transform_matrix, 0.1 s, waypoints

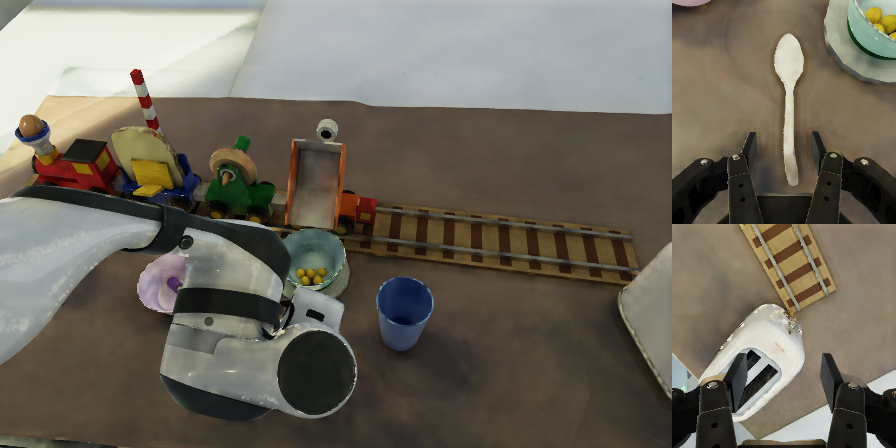R 485 -417 340, 0 0 -100, 83 -56 0, 56. L 295 130 16, 39 25 -88, 53 -85 0, 55. Camera 9 2 705, 63 8 -77, 9 -100 -3
right matrix: 0.558 0.830 0.001 0.485 0.830 -0.558 -0.001 -0.417 0.000 0.001 -1.000 0.340; gripper: 0.056
left matrix: 0.749 0.534 0.393 0.295 0.471 -0.846 0.251 0.130 0.466 -0.003 -0.885 0.016; gripper: 0.055

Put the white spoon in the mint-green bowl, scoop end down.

right matrix: 0.551 0.835 -0.003 0.485 0.835 -0.551 -0.003 -0.417 -0.004 -0.001 -1.000 0.340
left matrix: 0.746 0.539 0.392 0.299 0.475 -0.842 0.255 0.127 0.468 -0.004 -0.884 0.016; gripper: 0.054
